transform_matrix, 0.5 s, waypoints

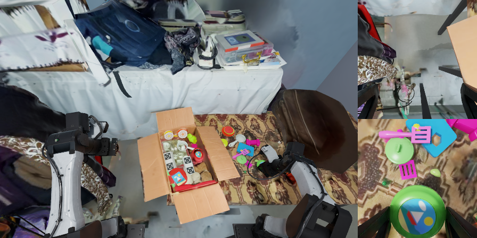R 282 -399 95, 42 12 -90, 44 -90 8, 64. L 276 356 294, 45 0 -89, 0 -100 0, 98. Camera -67 44 882, 65 0 -76, -1 -100 0
right matrix: 0.796 0.436 0.420 0.282 0.426 -0.896 0.122 -0.399 0.430 0.081 -0.899 0.095; gripper: 0.064
left matrix: 0.895 -0.001 0.447 0.276 0.002 -1.000 -0.004 0.356 0.447 0.005 -0.894 0.294; gripper: 0.098

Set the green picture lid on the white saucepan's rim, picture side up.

right matrix: 0.812 0.482 0.329 0.303 0.456 -0.876 0.158 -0.247 0.364 0.022 -0.931 0.206; gripper: 0.023
left matrix: 0.894 0.000 0.447 0.275 0.002 -1.000 -0.004 0.356 0.447 0.005 -0.894 0.294
